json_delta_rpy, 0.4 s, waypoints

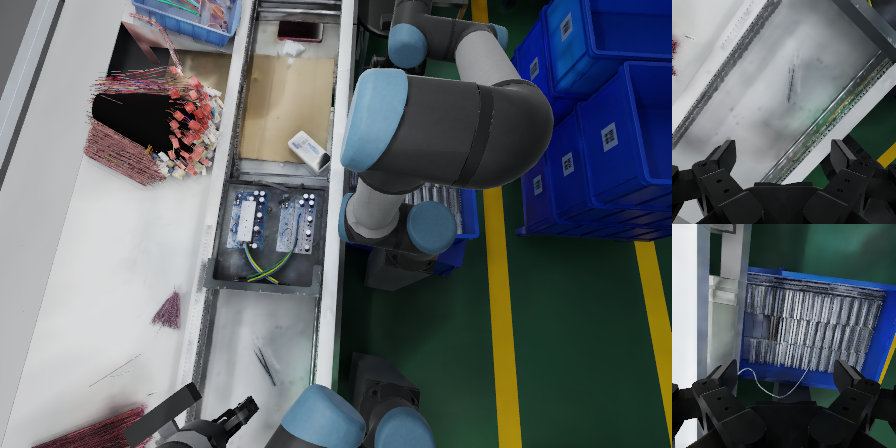R 134 -629 840, 0 8 -100, -96 -29 -3, 85. L 327 217 1013, 1 0 -100, -68 -73 -1, 85. Camera 175 10 1648, 5 -26 -97, -98 -19 0

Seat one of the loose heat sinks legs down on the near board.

{"right": {"position": {"x": -21.7, "y": -46.5, "z": -149.1}, "rotation": {"roll": 1.4, "pitch": 0.6, "yaw": -1.9}}, "left": {"position": {"x": -0.1, "y": 0.0, "z": -0.1}}}
